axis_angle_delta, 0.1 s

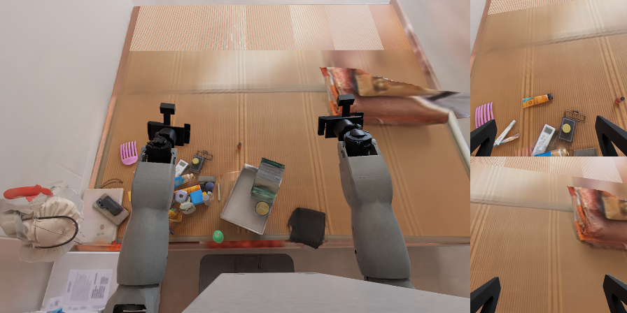R 611 -289 503, 81 -9 -58, 0 -99 15, 89. L 595 281 480, 79 6 -61, -3 -99 -14, 89. Base. Camera 161 61 1189, 40 0 -91, -1 -100 0

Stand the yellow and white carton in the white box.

right position: 0.0 0.0 -1.4
left position: 0.0 0.0 -1.4; gripper: 8.9
